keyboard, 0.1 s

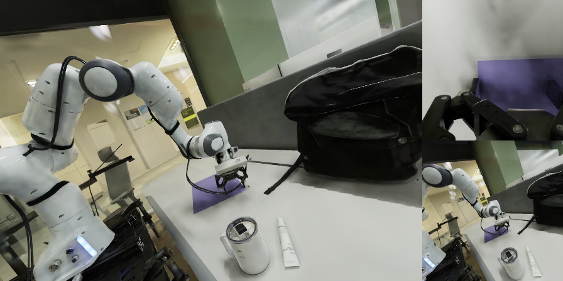R -47 417 737, -7 100 0, -99 -7 -12, 88. Camera 419, -8 19 98, 92 38 0

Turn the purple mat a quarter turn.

> a4 s1 e1
